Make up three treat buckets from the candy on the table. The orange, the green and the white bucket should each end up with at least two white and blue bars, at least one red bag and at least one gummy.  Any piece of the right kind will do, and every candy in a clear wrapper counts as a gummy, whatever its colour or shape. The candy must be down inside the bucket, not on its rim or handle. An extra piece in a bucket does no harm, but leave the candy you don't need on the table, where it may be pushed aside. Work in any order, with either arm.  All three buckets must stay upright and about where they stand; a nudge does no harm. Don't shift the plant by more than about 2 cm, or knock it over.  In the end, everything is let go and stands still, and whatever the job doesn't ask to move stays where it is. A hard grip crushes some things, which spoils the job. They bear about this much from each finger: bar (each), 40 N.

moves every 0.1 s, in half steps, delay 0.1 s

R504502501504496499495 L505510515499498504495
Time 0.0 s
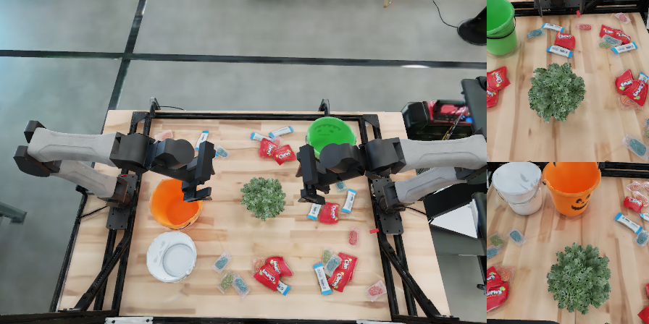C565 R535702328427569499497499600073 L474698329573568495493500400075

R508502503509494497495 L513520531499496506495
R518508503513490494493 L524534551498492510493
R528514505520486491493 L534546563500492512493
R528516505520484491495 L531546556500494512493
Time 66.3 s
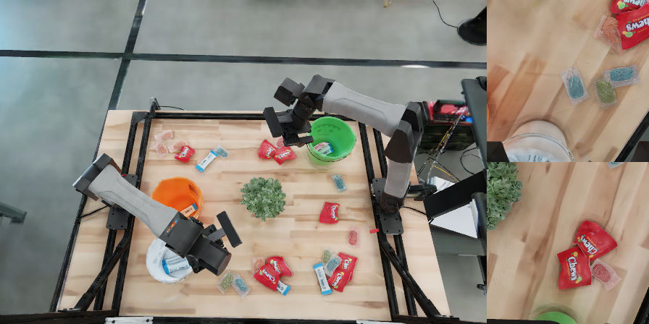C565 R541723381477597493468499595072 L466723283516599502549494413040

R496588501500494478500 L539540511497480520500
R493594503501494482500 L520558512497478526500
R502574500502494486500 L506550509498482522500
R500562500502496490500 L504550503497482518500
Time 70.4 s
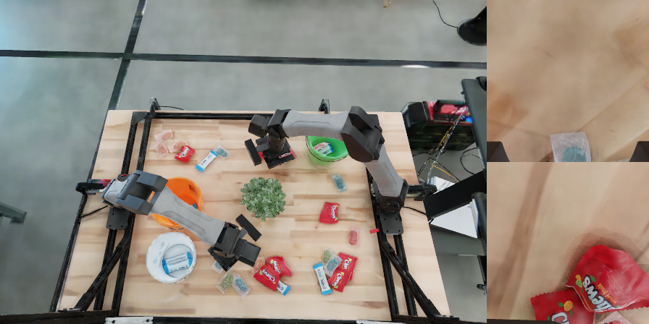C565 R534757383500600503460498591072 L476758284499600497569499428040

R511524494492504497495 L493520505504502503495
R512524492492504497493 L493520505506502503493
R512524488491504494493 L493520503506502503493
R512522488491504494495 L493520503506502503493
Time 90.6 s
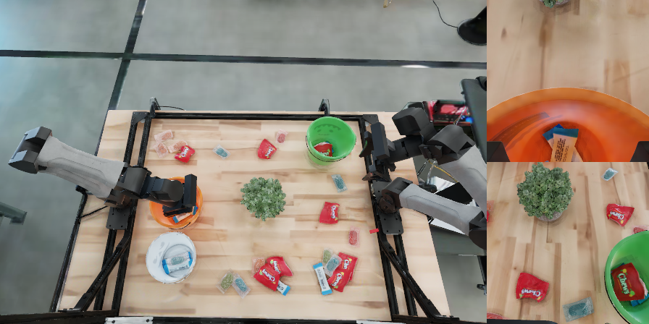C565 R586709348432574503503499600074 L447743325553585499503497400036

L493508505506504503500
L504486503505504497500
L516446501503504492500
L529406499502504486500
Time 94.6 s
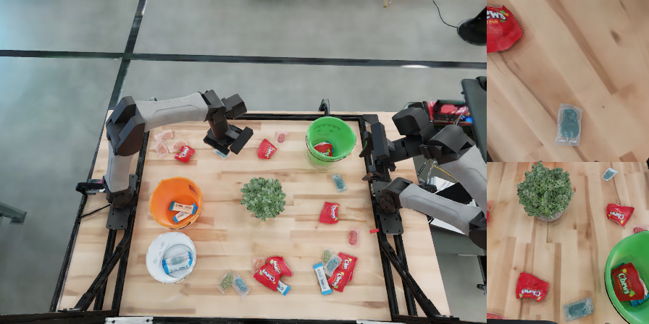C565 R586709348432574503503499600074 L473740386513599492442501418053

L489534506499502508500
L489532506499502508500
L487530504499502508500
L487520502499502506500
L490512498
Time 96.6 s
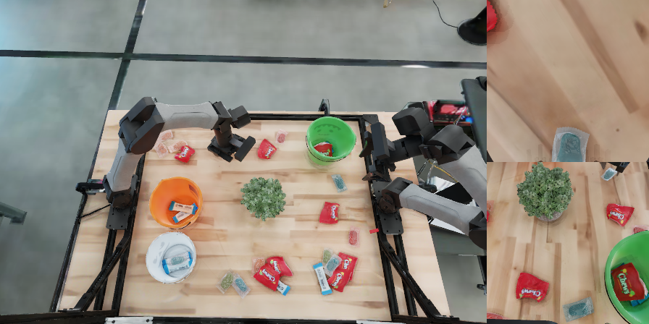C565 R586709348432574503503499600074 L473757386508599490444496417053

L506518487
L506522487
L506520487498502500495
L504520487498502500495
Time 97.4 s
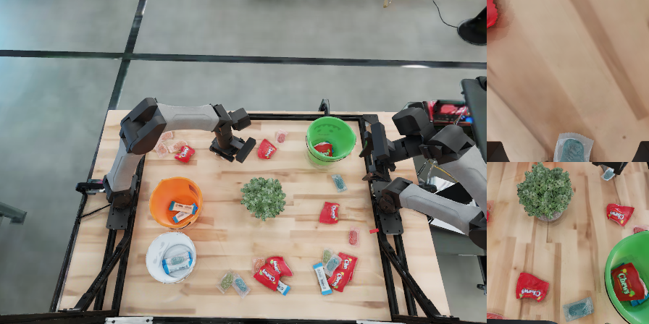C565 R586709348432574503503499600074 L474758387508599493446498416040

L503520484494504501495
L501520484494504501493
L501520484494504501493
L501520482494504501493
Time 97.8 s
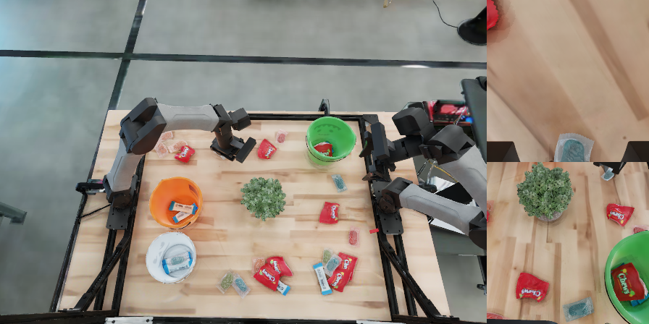C565 R586709348432574503503499600074 L474758387509599493446499416028

L504518478494504501493
L501518482493504503495
L501518484495504503493
L501518484496504501495
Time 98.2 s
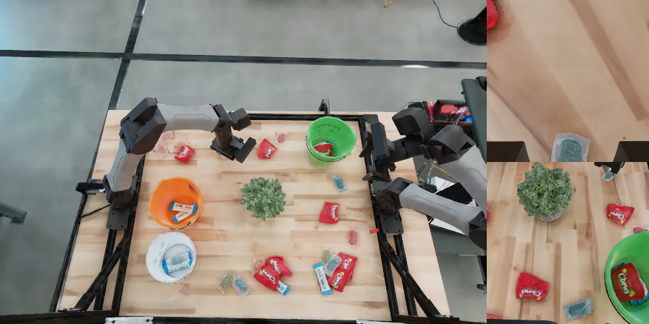C565 R586709348432574503503499600074 L474758386509599493446499416024

L501518484496504501495
L504502487496504497506
L510488490499504494500
L517462493502504488500
L523436496505504481500
L529410499510504475500
L534384502513502470500
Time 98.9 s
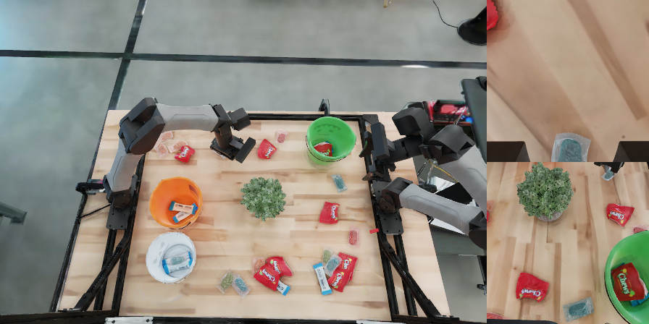C565 R586709348432574503503499600074 L474756387510599493445500416024

L530402501511502473500
L523434496505502483500
L517462493502504488500
L516470493502502490500
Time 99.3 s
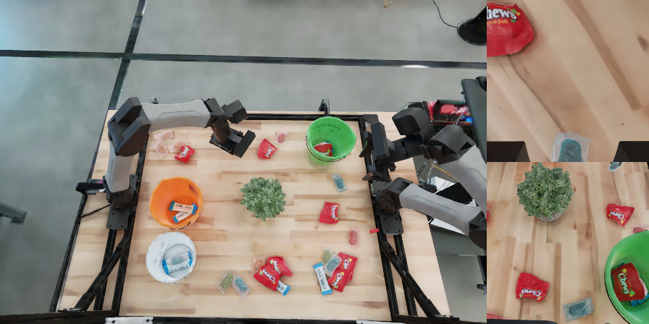C565 R586709348432574503503499600074 L476747388519598498446509416024

L516470493501502492500
L516470493501502492500
L516470493501502492500
L515472495501502492500
L511478496501502494500
L508486499
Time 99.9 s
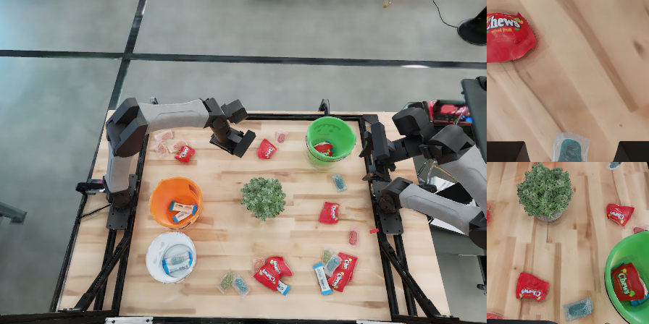C565 R586709348432574503503499600074 L478744387521598498445511417024

L504492501
L504496503
hold
hold
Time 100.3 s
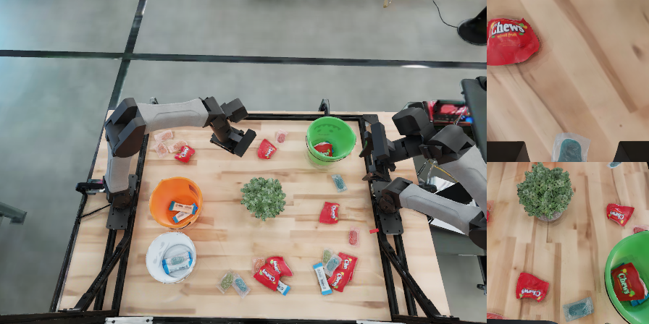C565 R586709348432574503503499600074 L478743387522598498445511417024

hold
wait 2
L504480501501498496500
L510460500504496490500
L496432477502488488500
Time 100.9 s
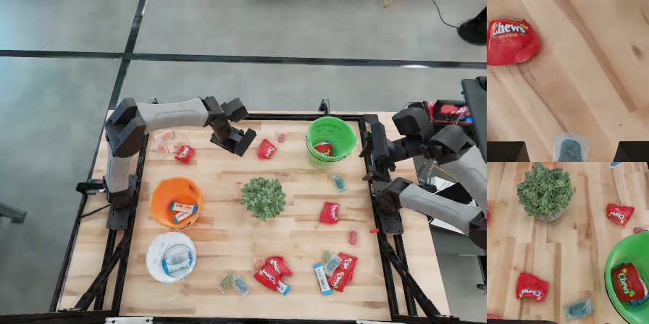C565 R586709348432574503503499600074 L478742387522597499445511417024

L478412451498478487500
L459408424495470485500
L443422407492464486500
L435456405489464494500
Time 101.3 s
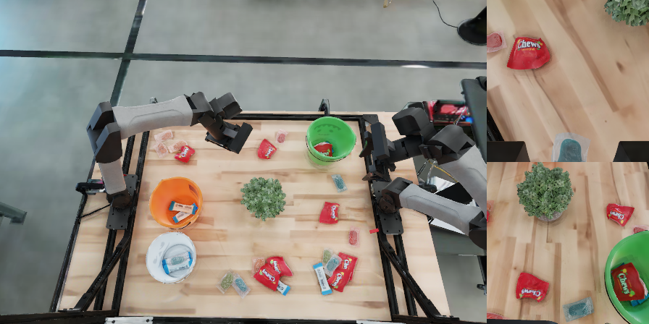C565 R586709348432574503503499600074 L475723377534594503455519413024

L438482416486464498500
L442494427488464500500
L441498429487466502500
L444498427490466500500
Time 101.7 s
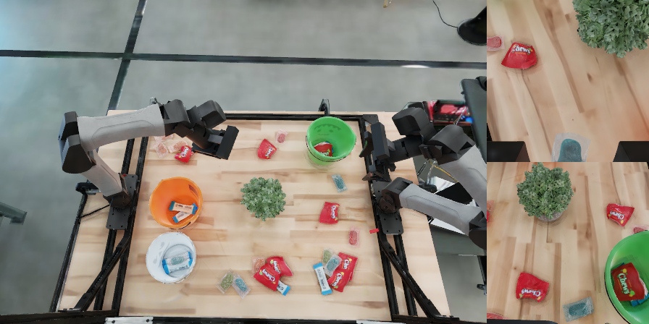C565 R586709348432574503503499600074 L468715364540592502468516407024

L444498427490466500500
L453510453493472503500
L453518455493472505500
L448526450493470505500
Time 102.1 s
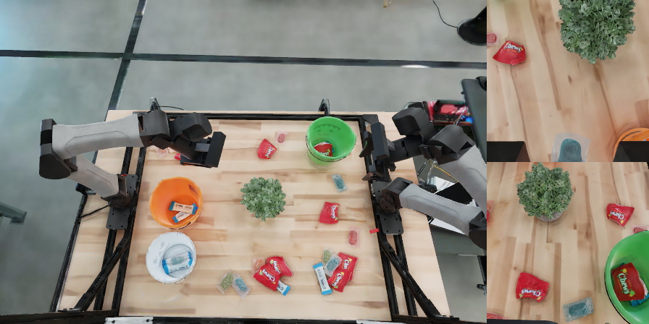C565 R586709348432574503503499600074 L463711354544590503478514404024

L442526435491470505500
L453522453493474505500
L453532457493472505500
L447546454493470507500
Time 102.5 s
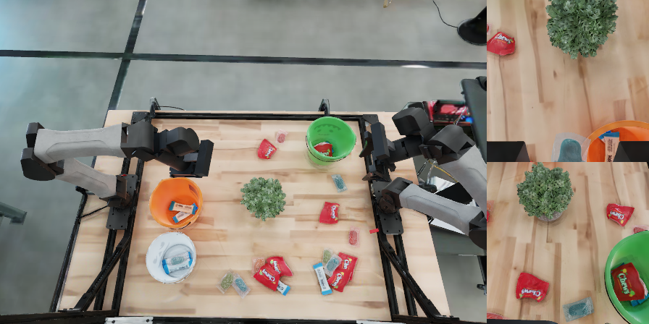C565 R586709348432574503503499600074 L456710343546589503488510401024

L439552443493468507500
L454542459495470505500
L457554470495468507500
L456574474496466510500
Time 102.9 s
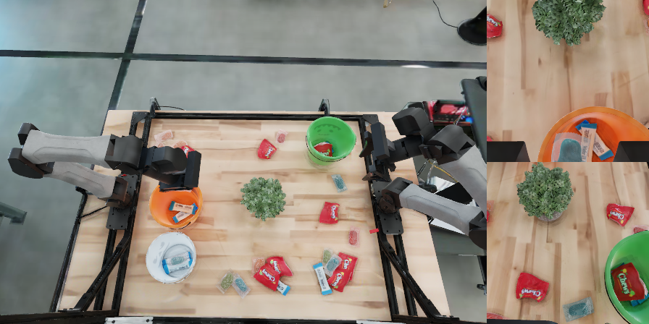C565 R586709348432574503503499600074 L449714334546589504497506400024

L449588469496466510500
L465568482499472508500
L473572493499472506500
L480584499499472506500
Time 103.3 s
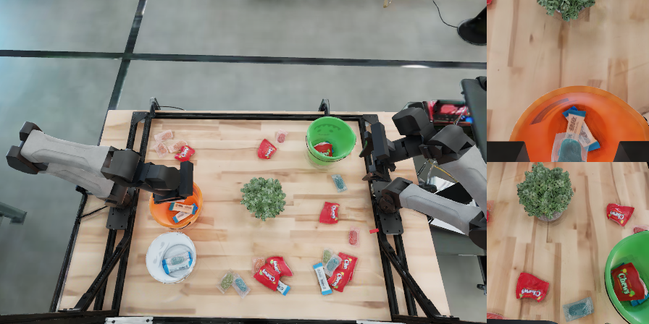C565 R586709348432574503503499600074 L443722329544590506506503400024

L472598497498476510500
L480600500499480508500
L494598501500484502500
L499590504502488502500
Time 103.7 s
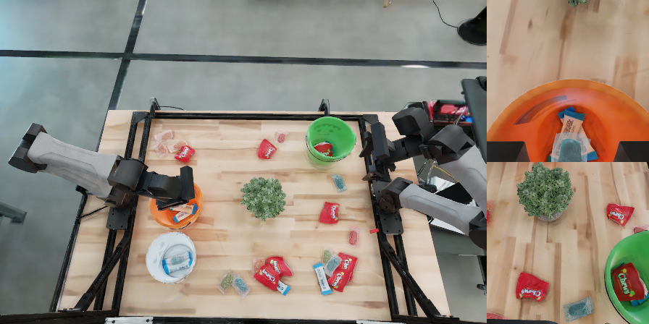C565 R586709348432574503503499600074 L443734327545589507515500401024

L495584505503492505500
L501566506502494500500
L507550505502496498500
L499538506502496502514
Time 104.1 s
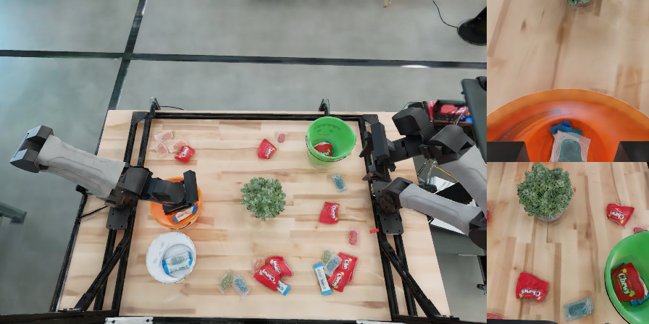C565 R586709348432574503503499600074 L447741326551586506517497402024

L488534508505496507512
L480534511505496509507
L480532511505496509500
L493510507504496503500
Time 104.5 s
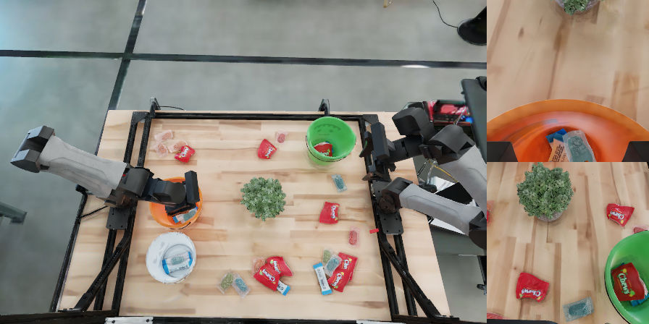C565 R586709348432574503503499600074 L449742326553585506517496402034

L507486505501496496500
L520442503499494492500
L532402502497492485500
L535378520492480486500
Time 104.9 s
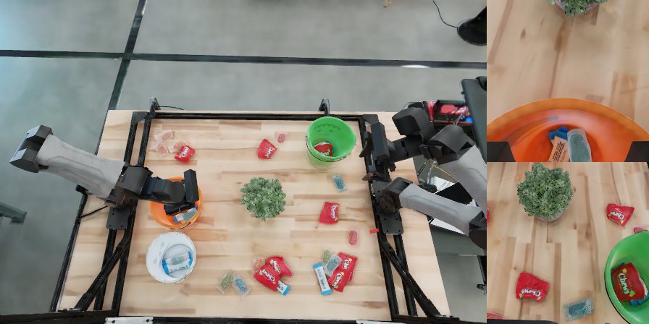C565 R586709348432574503503499600074 L450734326554584506517496402035

L523380541489468494500
L501414561489462506500
L490444567490464512500
L483470564491468519500
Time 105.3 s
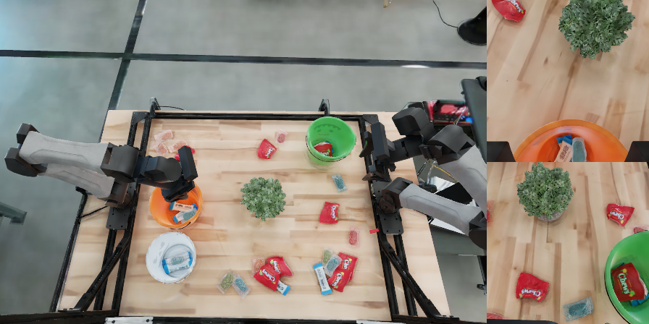C565 R586709348432574503503499600074 L451716333555583511532492405035

L478490565490470521532
L475500571488472520532
L473506570490474521519
L473518570488476520500
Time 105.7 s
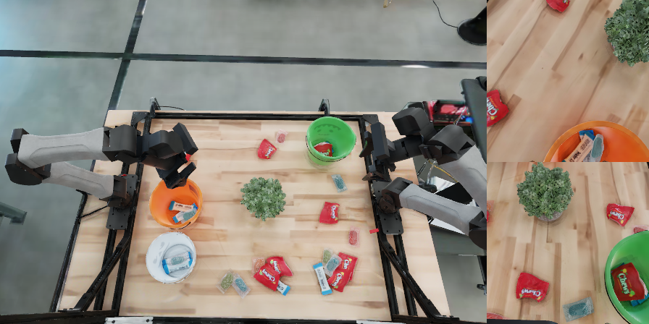C565 R586709348432574503503499600074 L446712345543589516551491414069

L471528570488476520500
L472534564488478520500
L473544560488478520500
L473554560488476520500
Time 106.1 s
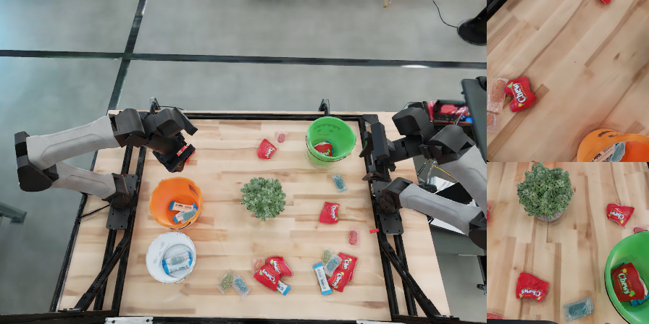C565 R586709348432574503503499600074 L441715356532593518565492424068

L472558556488476520500
L475570552491474519500
L475584550491472519500
L470592545488470522500
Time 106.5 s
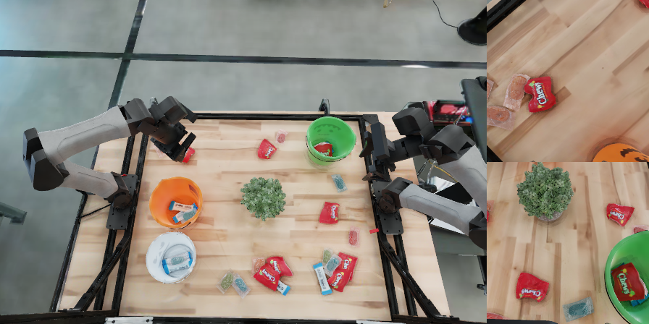C565 R586709348432574503503499600074 L439722367524595519576494436068

L467596537490470523500
L472590532493472519500
L473582526495474517500
L472574519495476515500
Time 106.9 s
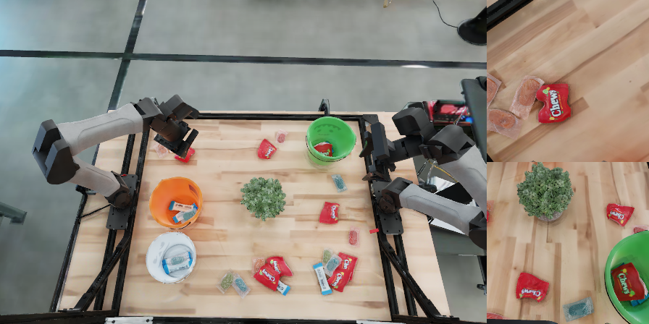C565 R586709348432574503503499600074 L437732373516597518584496446068

L479564517496482511500
L483554513498486510500
L488548512499490508500
L484546507499490508500
